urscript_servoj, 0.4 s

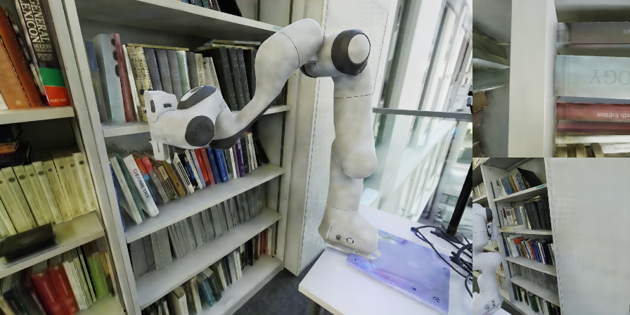R joints 30 8 32 -115 -103 112 77, 452 488 447, 99 -5 -9, 9 0 100, 77. Camera -205 783 573, 66 -68 -33, -72 -69 -1
servoj([0.5156, 0.1337, 0.5618, -2.0028, -1.7942, 1.9595, 1.3414])
rq_move(3)

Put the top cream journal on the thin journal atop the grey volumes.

servoj([0.4937, 0.1832, 0.5425, -1.9410, -1.8274, 1.9940, 1.3235])
rq_move(0)
